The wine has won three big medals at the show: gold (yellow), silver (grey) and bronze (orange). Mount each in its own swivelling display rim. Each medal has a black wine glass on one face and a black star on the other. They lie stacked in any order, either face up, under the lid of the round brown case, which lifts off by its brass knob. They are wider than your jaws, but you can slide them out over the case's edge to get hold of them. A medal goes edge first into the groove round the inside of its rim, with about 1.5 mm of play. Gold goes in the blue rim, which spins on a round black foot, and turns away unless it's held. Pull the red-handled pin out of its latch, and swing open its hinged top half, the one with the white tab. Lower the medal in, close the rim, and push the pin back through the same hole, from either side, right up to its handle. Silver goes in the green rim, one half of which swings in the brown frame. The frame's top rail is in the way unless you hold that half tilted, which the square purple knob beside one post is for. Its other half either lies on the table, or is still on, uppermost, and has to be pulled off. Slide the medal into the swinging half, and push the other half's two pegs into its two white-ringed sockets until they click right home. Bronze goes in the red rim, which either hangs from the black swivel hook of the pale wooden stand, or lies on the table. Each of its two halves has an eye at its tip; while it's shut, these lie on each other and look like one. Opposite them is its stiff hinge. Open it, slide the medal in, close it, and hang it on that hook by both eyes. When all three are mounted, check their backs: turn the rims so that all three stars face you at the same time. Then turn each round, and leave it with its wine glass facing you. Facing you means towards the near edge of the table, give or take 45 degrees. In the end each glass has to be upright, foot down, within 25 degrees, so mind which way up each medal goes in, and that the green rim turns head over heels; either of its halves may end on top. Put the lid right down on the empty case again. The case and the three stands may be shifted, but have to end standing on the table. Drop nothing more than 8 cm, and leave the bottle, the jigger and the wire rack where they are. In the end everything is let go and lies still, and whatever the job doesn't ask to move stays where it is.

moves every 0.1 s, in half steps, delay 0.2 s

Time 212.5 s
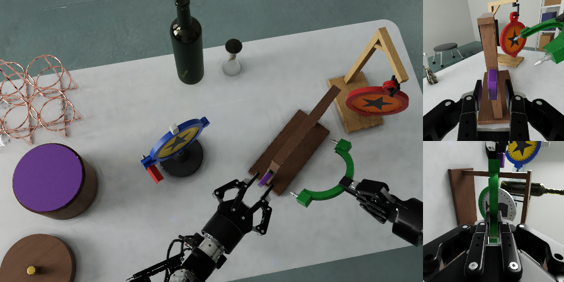C572 R572708298434548557463412531013e641634226 L534724301562510578423489563036e444689225

R504490529500508500490
R501492522500506500490
R502494516500506500490
R498498514
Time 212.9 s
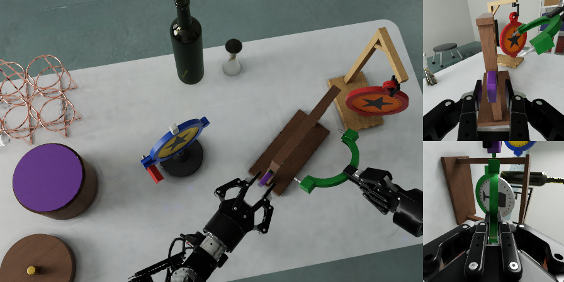C572 R574707303438549561464413534013e641634226 L534723302562510578423489563036e445689225

R492502511
R490504511
R490504511
R493502509
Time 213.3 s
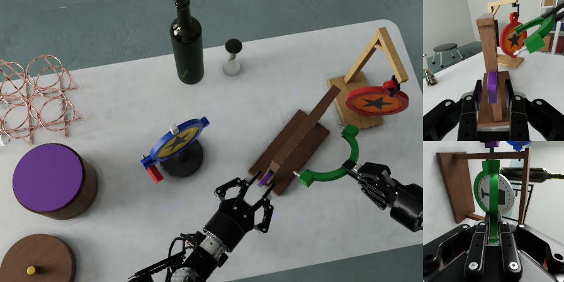C572 R573707305440549563465413535013e641635227 L535723302562510578423489563036e445689225

R497500506
hold
hold
hold
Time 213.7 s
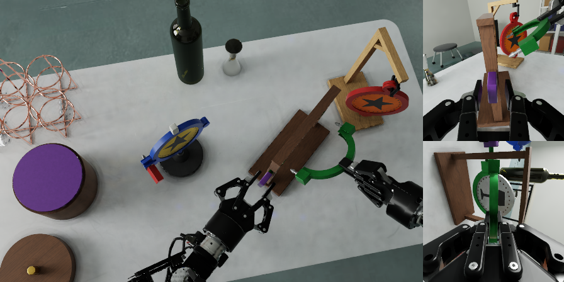C572 R572708306440549563465413535013e641637228 L535723302562510578423489563036e445689225

hold
L500500500500500500464
L500500500500500500464
L500500500500500500477
L500500500500500500487
L500500500500500500487
